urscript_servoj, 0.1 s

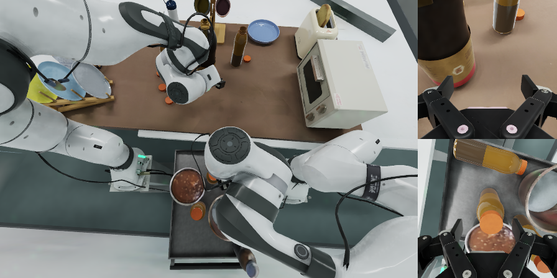R joints 34 -50 58 -151 45 111 133, -50 -38 117, 0 -1 -100, -94 -34 1, 76. L joints -16 -4 -35 -142 112 160 -132, 401 8 102, 74 -28 -61, -36 -93 0, 88. Camera -119 -9 702, 32 2 -95, 7 -100 0
servoj([0.5991, -0.8648, 1.0095, -2.6295, 0.7830, 1.9420, 2.3234]) # right
rq_move(33) # right
servoj([-0.2824, -0.0656, -0.6164, -2.4753, 1.9462, 2.7973, -2.2971]) # left
rq_move(0) # left

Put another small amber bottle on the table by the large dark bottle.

servoj([0.5941, -0.8643, 1.0239, -2.5877, 0.7778, 1.9313, 2.3586]) # right
rq_move(35) # right
